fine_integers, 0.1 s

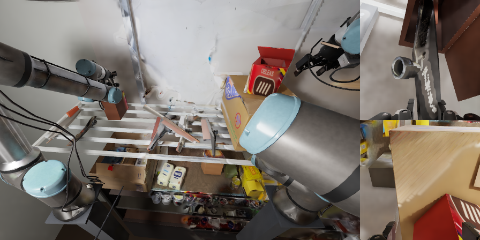R 366 -527 414, 48 -2 -88, 1 100 -2, 88. L 665 479 268, 84 12 -53, -19 98 -8, 33. Camera -253 2 679, 76 2 -65, 2 -100 -1
36561,-52654,41387,69,26436,-299,8759,66507,47937,26793,-2465,21133,255,3267

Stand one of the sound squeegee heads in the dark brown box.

36561,-52656,41386,69,26437,-299,8760,66653,48094,26273,-2472,21127,275,0
